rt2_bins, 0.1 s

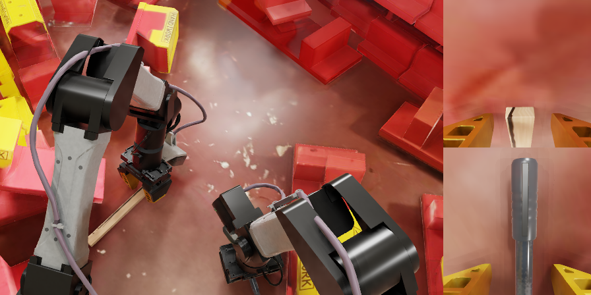R 243 53 14, 18 14 -97, 62 -78 0, 44. L 315 316 13, -29 9 -95, -30 -95 0, 43. Camera -125 -50 945, 53 22 -82, 39 -92 0

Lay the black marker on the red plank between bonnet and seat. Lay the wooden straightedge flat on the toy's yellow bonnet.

0 128 128 128 128 128 128 255 128 128 128 128 127 128 236
